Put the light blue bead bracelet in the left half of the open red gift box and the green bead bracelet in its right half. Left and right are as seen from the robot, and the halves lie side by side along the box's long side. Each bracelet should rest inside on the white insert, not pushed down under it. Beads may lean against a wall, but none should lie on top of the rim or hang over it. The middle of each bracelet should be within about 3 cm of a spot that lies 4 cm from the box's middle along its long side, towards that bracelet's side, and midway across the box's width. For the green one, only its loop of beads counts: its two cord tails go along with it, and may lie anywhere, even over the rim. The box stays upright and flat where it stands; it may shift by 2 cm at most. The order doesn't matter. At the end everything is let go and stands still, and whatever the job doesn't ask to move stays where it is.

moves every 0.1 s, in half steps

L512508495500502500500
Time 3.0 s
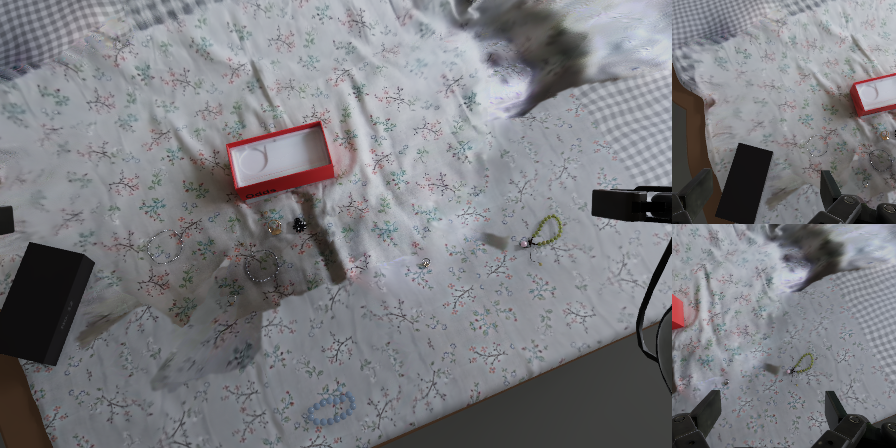C569 R584637317497588547600502503087e572591166 L403636311496588547600503503088e427592161

L525514488498504500500
L548528478496510500487
L569536467496514500487
L598548453494522498475
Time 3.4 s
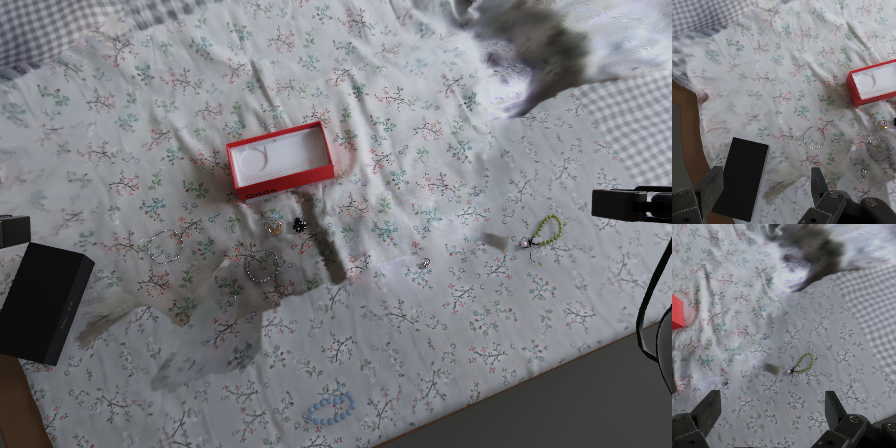C569 R584637317497588547600502503087e572591166 L408641309497590543600504499074e426593161

L617556441494528496487
L636566428492536497485
L644572421490544497500
L649576417488550499500
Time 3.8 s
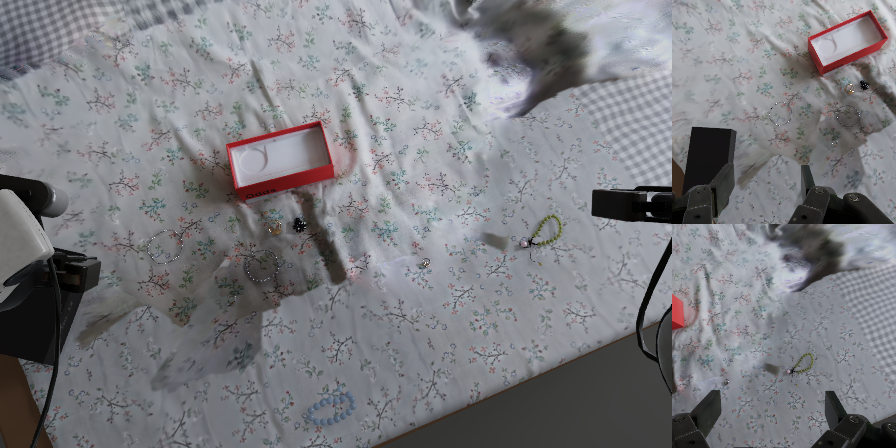C569 R584637317497588547600502503087e572591166 L427651300504593536598503481059e418598157

L649578417486554501500
L649580419484558503500
L646580421484560503500
L644582423481562507500
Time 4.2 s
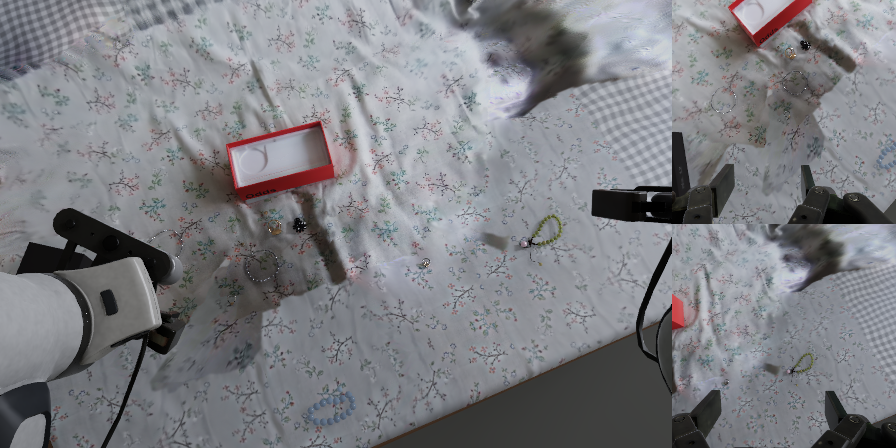C569 R584637317497588547600502503087e572591166 L446662290509596526590503458058e406601156

L644582425479562508500
L646584431479562510500
L649588435479562512500
L649594435479558514500
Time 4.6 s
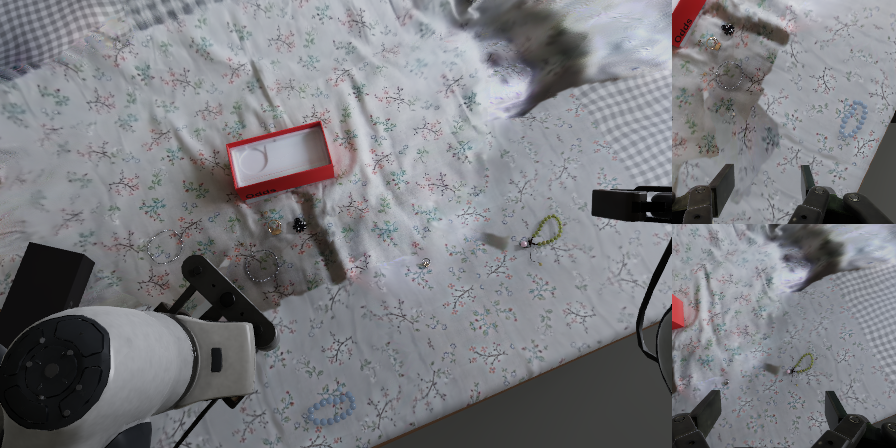C569 R584637317497588547600502503087e572591166 L469676278510598515571504429058e396590170

L652594433479556514500
L649598435479552516500
L649600437481548515500
L635604444481540513500
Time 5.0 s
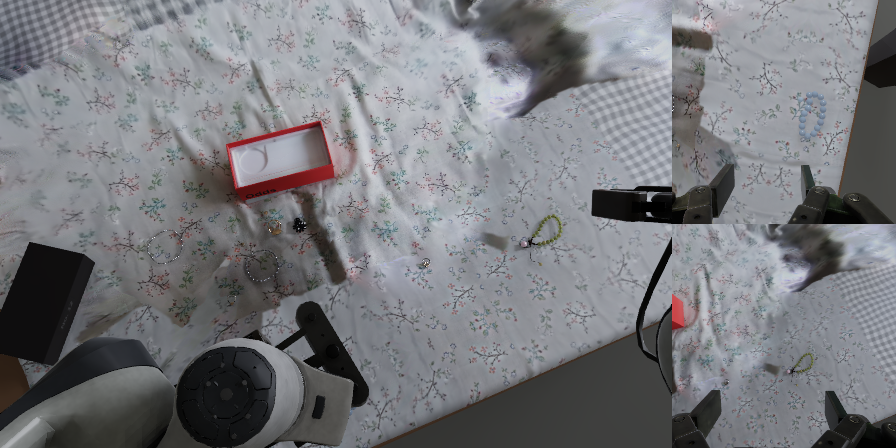C569 R584637317497588547600502503087e572591166 L488690269504600508550505413058e405573190

L620608449483534511500
L593602461485524507500
L570594471488516503500
L543572487492508501500
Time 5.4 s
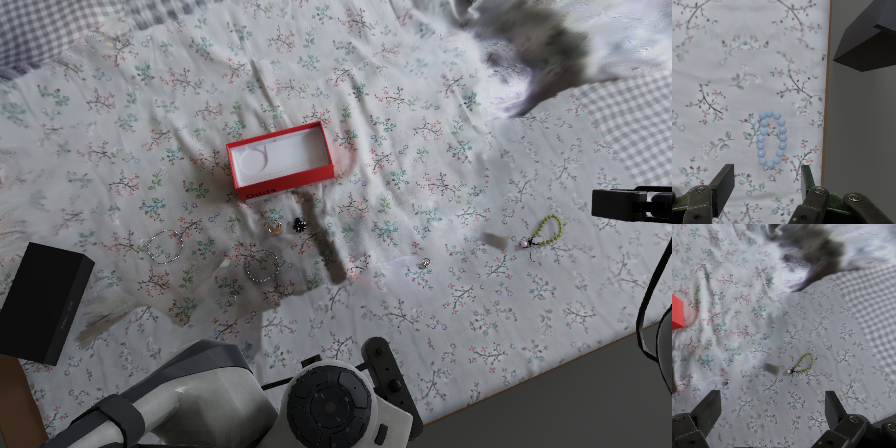C569 R584637317497588547600502503087e572591166 L501706261501600501538500407058e423565209

L524552502
L513528511
L509510513
L507498513
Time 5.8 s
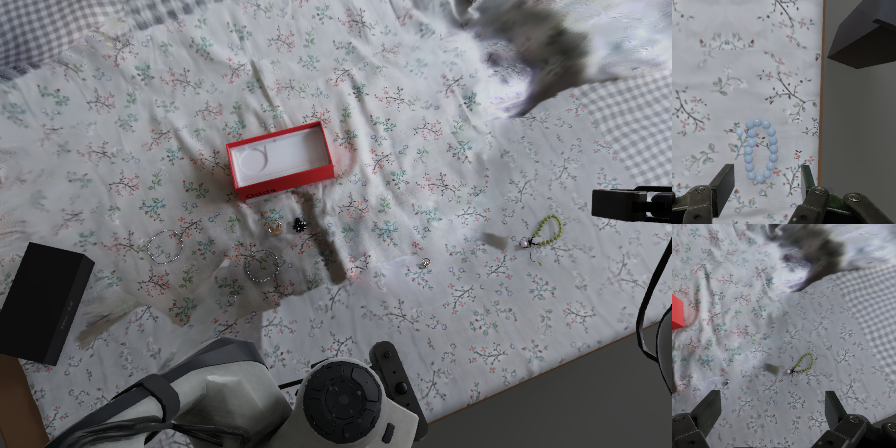C569 R584637317497588547600502503087e572591166 L503711260500600498537498407058e429564217

L505494512
L503494510
L503496510
L501496510
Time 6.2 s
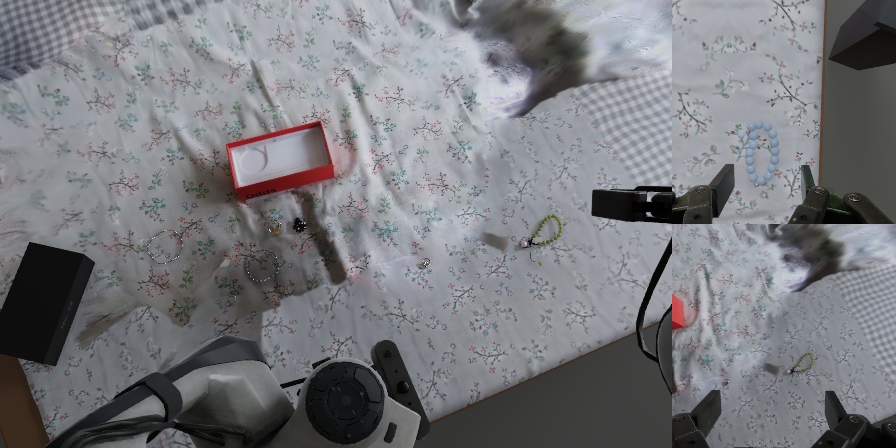C569 R584637317497588547600502503087e572591166 L503711261500600499537499407058e429564217

L501496508
L500498504
hold
hold
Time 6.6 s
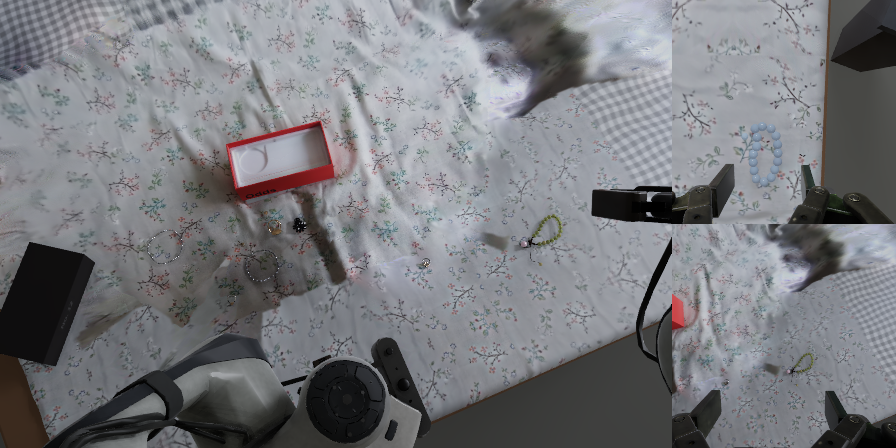C569 R584637317497588547600502503087e572591166 L503711262500600500537499407058e430564217

hold
L496508502
L492516503
L486530503500504502500
L480544502
L478558500498506504500
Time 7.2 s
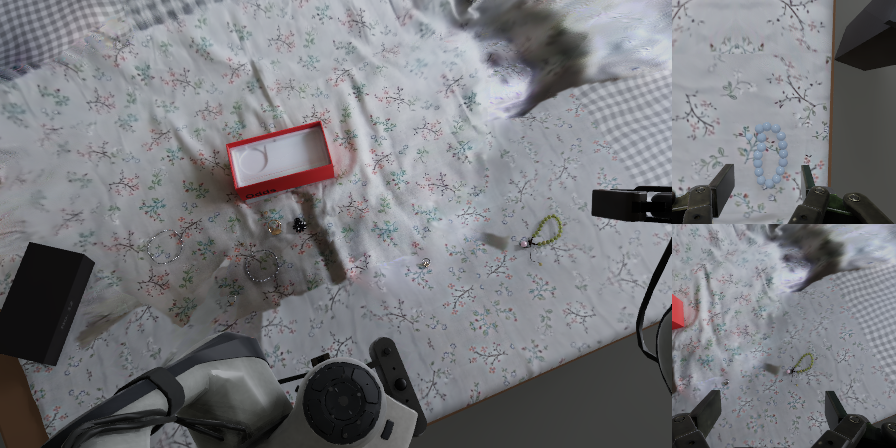C569 R584637317497588547600502503087e572591166 L502713263500600501536501407058e431564219

L476568498498508504500
L480568496496506504500
L486566495496504502500
L492558493
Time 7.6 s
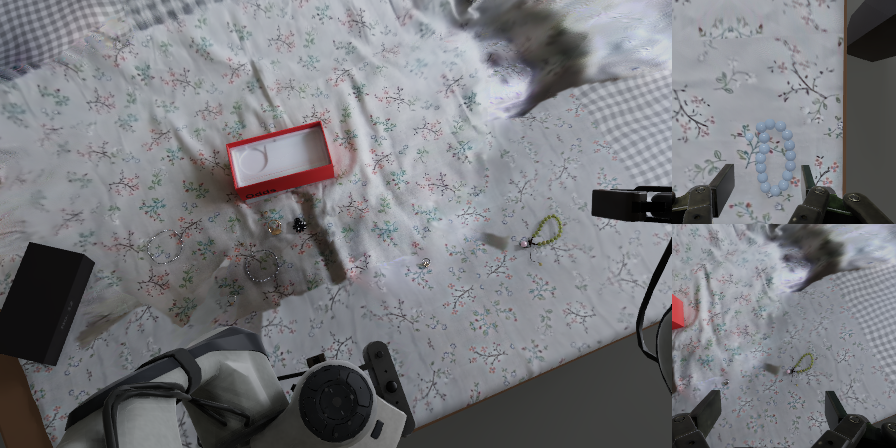C569 R584637317497588547600502503087e572591166 L500720264498600502533502406058e436565225

L495552492
L497540490
L497532492
L498522494
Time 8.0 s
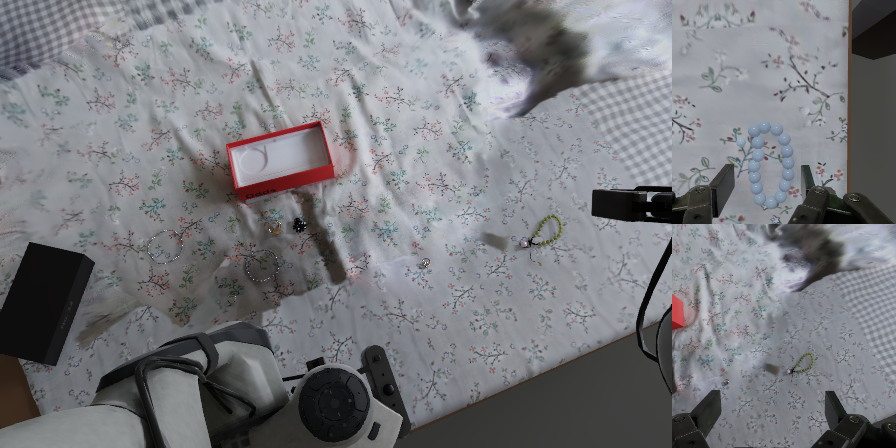C569 R584637317497588547600502503087e572591166 L499726263498600501532502405058e440566233

L498514496
L498510498
L498506500
L498506500
L498506500
L498506500
L500506500
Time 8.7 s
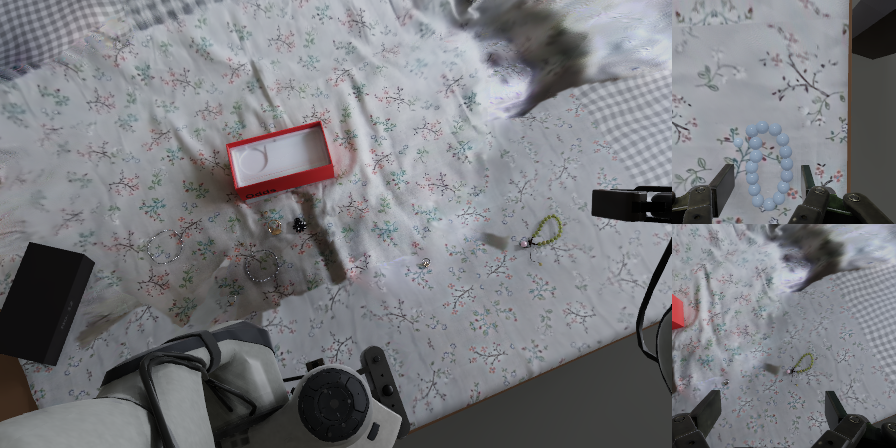C569 R584637317497588547600502503087e572591166 L499727263498600501533501405058e441566234

L500506500
hold
hold
hold
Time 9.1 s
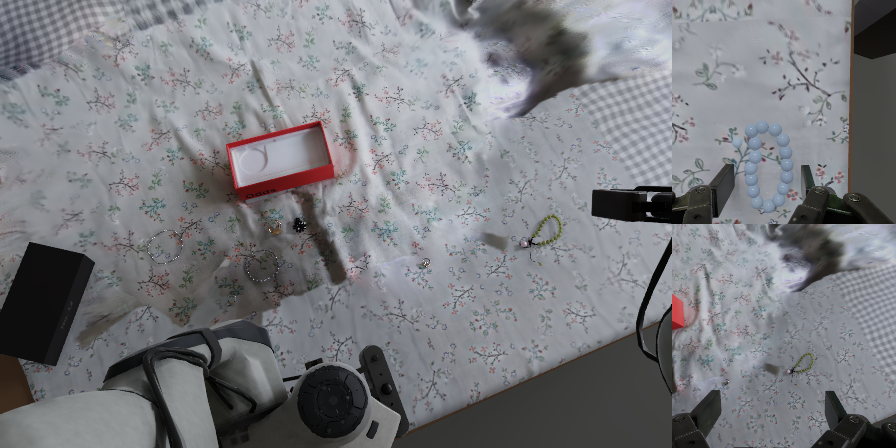C569 R584637317497588547600502503087e572591166 L499728263498600500533500406058e441567235

hold
hold
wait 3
L498500500504500496500
L500500500510500495500
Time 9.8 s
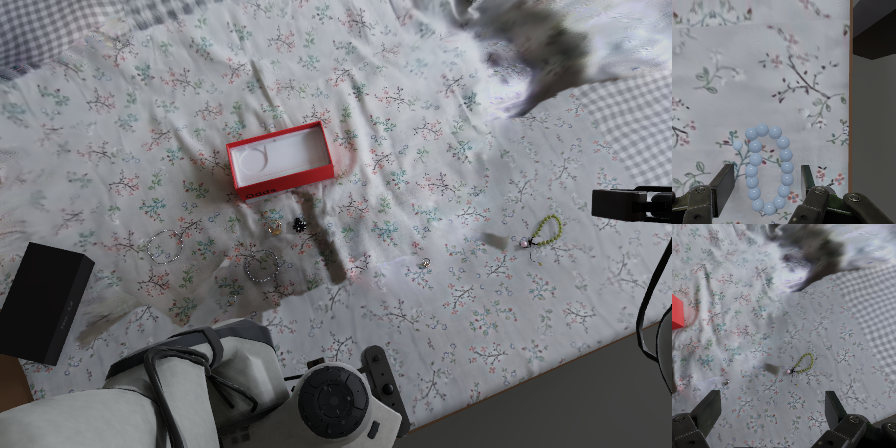C569 R584637317497588547600502503087e572591166 L500728264499600501532501405058e441567236

L498500498508498495460
L494502494504498496460
L492502493502498498460
L492502493502498498460
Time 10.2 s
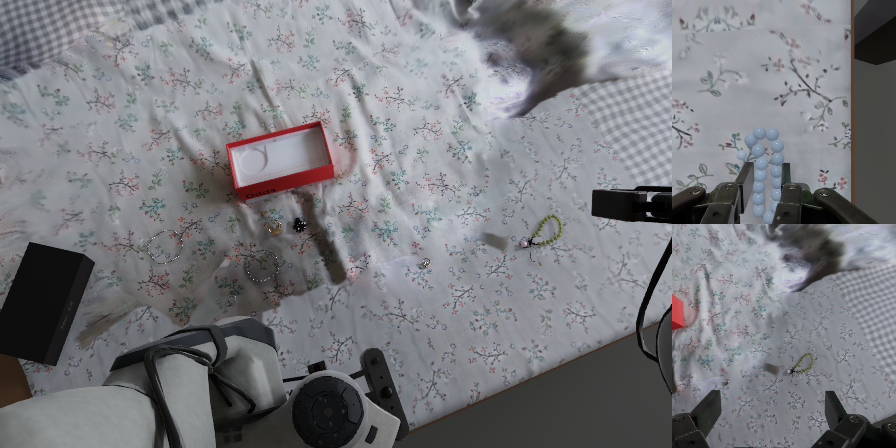C569 R584637317497588547600502503087e572591166 L500728264501600504532503405025e441567236

L494500494500498500474
L494500494500500500477
L494500494500500500477
L494500494500500500477
L494500494
L494500494
L494500494
L494500494
L494500494
L494500494
L494500494
L494500494
L494492494
L494482494
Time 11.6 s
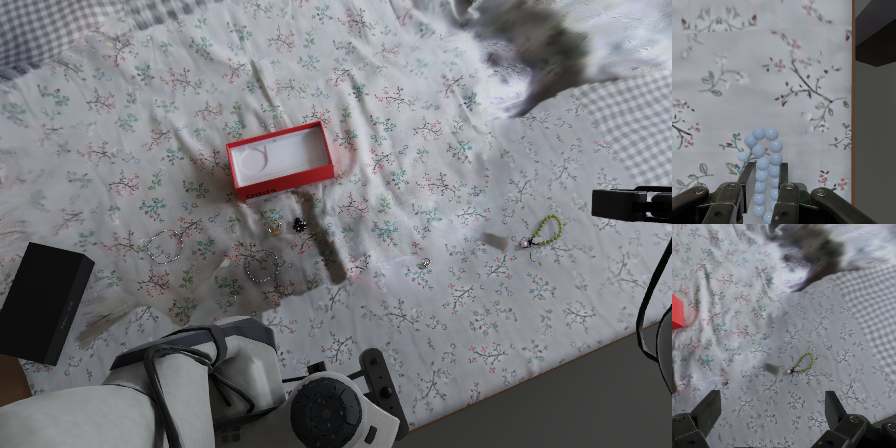C569 R584637317497588547600502503087e572591166 L500728264502600504533503406023e441567235

L494462494
L492440495
L490408503504500502490
L487384511504498502490
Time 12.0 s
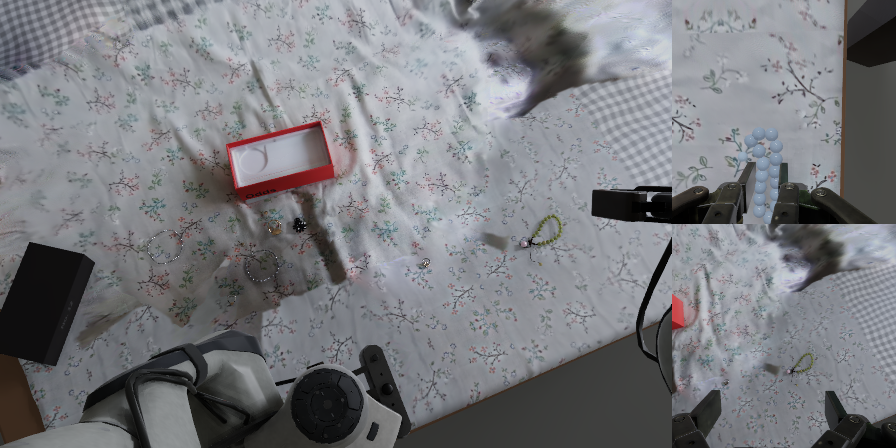C569 R584637317497588547600502503087e572591166 L500723263501600501535500406023e437565229

L483372533504494502490
L480370551502490500490
L477392562498488498490
L479418563496490498490
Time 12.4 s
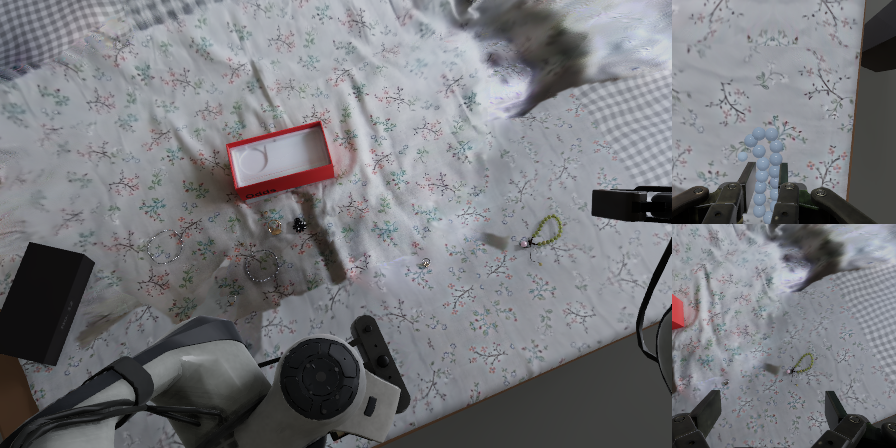C569 R584637317497588547600502503087e572591166 L497709269499600503540503408023e426564215

L482446553494494498490
L487464543494496500490
L494476528494498500490
L499480516
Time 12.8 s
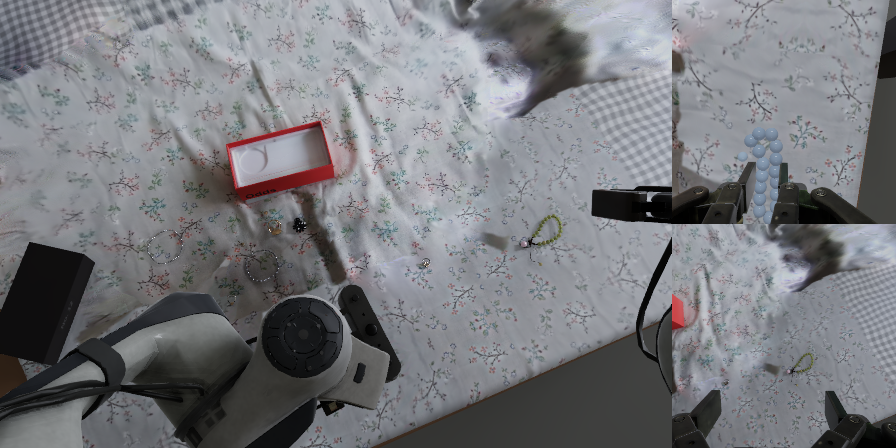C569 R584637317497588547600502503087e572591166 L494703277500600502545501411023e423564213

L502484506
L502486502496504502490
L502486502496504502490
L502486502
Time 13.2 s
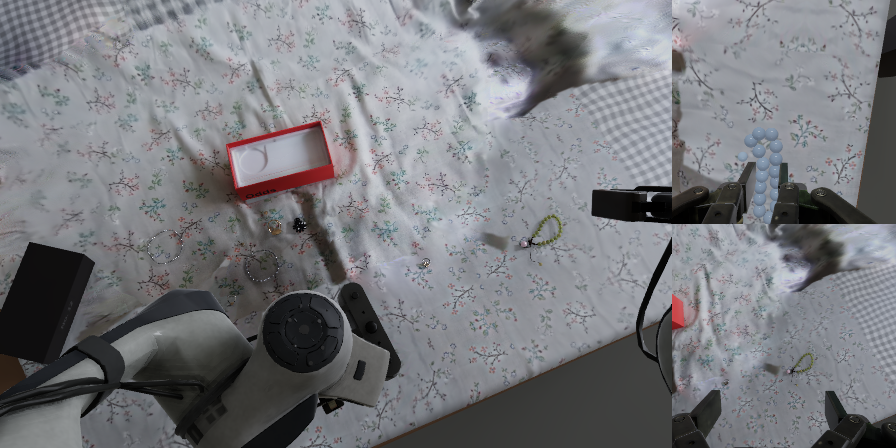C569 R584637317497588547600502503087e572591166 L494703277500600501545501411023e423564213

L504486504
L502490502
L502494498
L500498496
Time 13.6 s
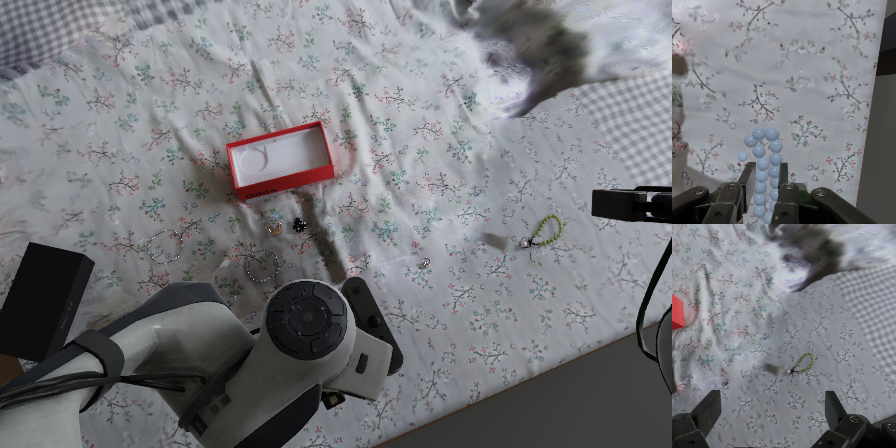C569 R584637317497588547600502503087e572591166 L495701278500600500543500410023e424564213

L500500496
hold
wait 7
L496502498
L496502498
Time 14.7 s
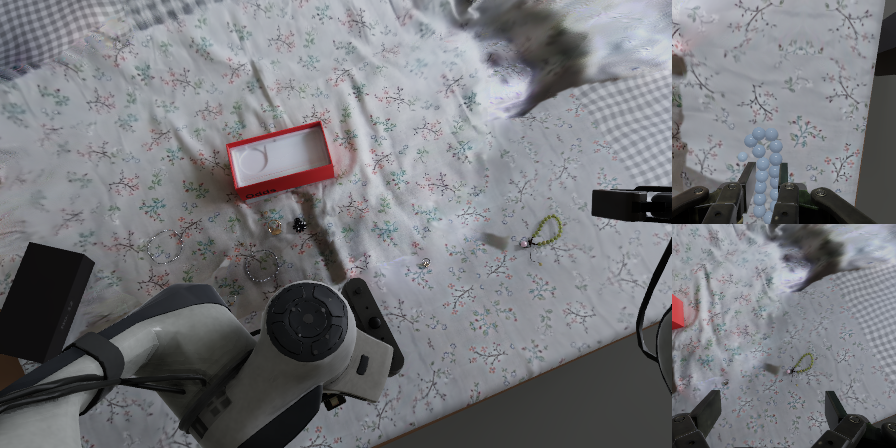C569 R584637317497588547600502503087e572591166 L495701277500600500543500410023e424564213

hold
hold
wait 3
L497500516
L494500530500498498490
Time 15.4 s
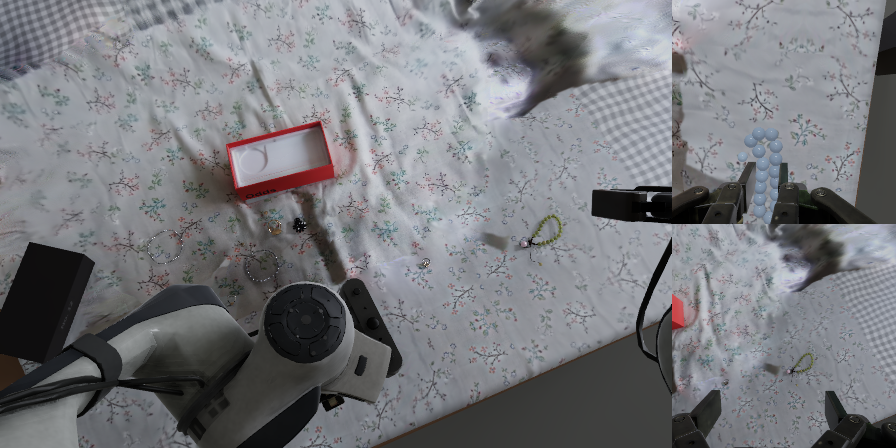C569 R584637317497588547600502503087e572591166 L494701278500600500544500410023e423564212

L484502557500496498490
L480502583500492498490
L473504614500488500490
L469508638500486502490
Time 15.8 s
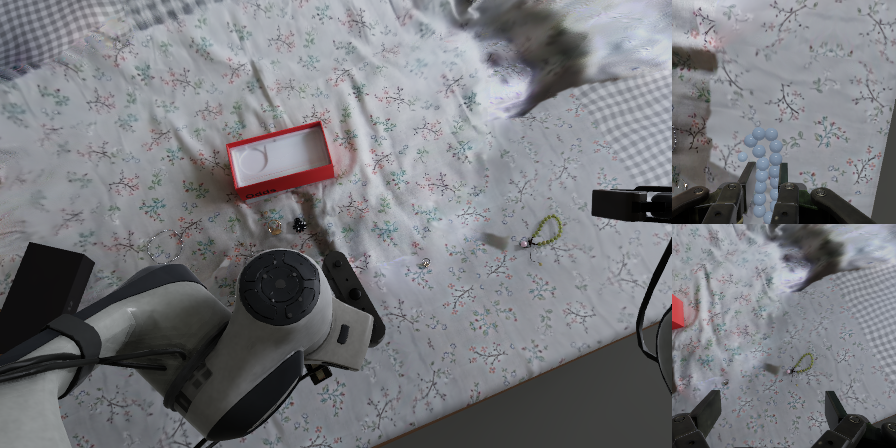C569 R584637317497588547600502503087e572591166 L489700288501600501549500413023e424564214

L467514662498482502490
L466524676496478502490
L464530686496474502490
L463534690496472504490
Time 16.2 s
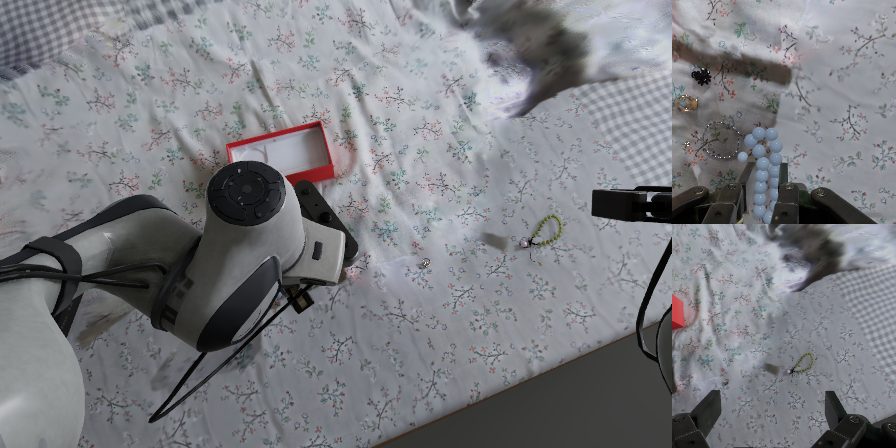C569 R584637317497588547600502503087e572591166 L482698310502600502559500419023e428564226

L463536692496472504490
L461538692496470504490
L459538689494470506490
L458538687494470506490
